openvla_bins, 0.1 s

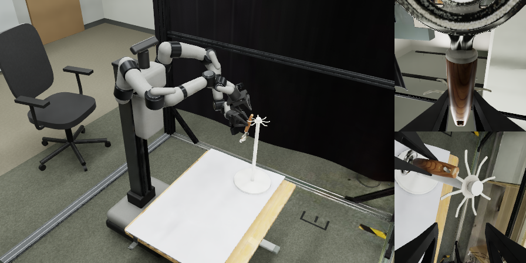R 239 -106 1770, 57 68 46, 79 -30 -53, 50. L 268 -42 1885, 68 40 -62, 73 -38 56, 24. Camera 1393, 0 -83 -56

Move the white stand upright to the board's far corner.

128 128 128 128 128 128 143 129 128 127 124 129 127 0
